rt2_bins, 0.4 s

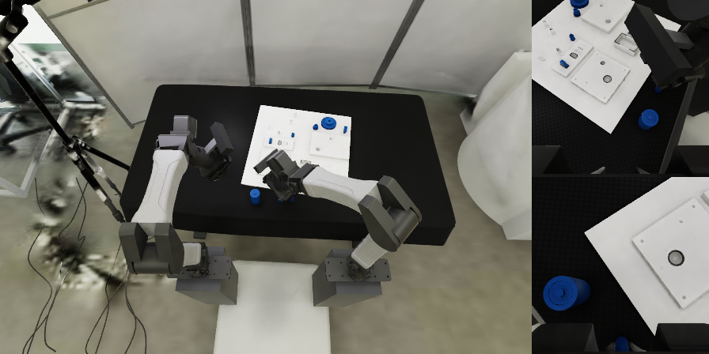R 238 -5 46, 34 35 -87, 72 -70 0, 13. L 259 177 168, 27 -61 -74, -91 -41 0, 30. Camera -175 28 955, 47 2 -88, 2 -100 -1

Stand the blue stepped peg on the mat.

0 128 128 128 128 128 128 255 128 128 128 128 128 128 152
